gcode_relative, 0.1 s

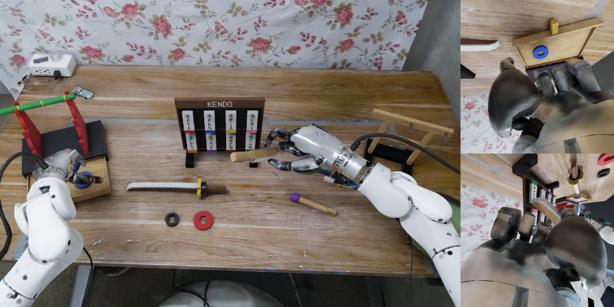R 514 -126 185, 4 89 -45, -85 -20 -48, 24, tips 31 -142 244, 31 -176 244, 29 -143 144, 51 -138 138, 63 -148 117. L 517 337 92, 19 -17 -97, 67 75 0, 62, tips -52 135 232, -49 208 231, -14 157 133, 6 160 130, 24 168 117. Camera 32 -28 877, 57 0 -82, -1 -100 0

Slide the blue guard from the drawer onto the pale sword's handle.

T1 G91 G1 X0.0 Y0.0 Z0.0 A0.0 B0.0 C0.0 S5.2
T2 G91 G1 X2.4 Y8.8 Z-4.4 A0.1 B0.0 C2.5 S64.4
